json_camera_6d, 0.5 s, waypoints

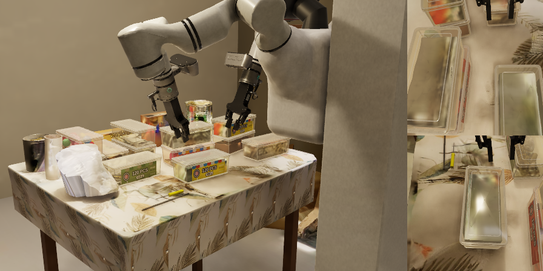R 93 -35 1382, -34 94 -2, -65 -22 73, 30. L -65 -2 1253, 22 79 58, 64 33 -69, 30. Camera 451, 0 -97 -26
{"right": {"position": [0.093, -0.035, 1.382], "rotation": [-0.682, -0.258, -0.684, -0.647, -0.223, 0.729], "gripper": 0.030}, "left": {"position": [-0.065, -0.002, 1.253], "rotation": [0.734, -0.524, 0.432, 0.642, 0.328, -0.693], "gripper": 0.030}}

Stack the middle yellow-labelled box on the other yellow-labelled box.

{"right": {"position": [0.119, -0.074, 1.448], "rotation": [-0.654, -0.244, -0.716, -0.677, -0.236, 0.698], "gripper": 0.030}, "left": {"position": [-0.029, -0.037, 1.308], "rotation": [0.726, -0.500, 0.472, 0.668, 0.352, -0.655], "gripper": 0.026}}
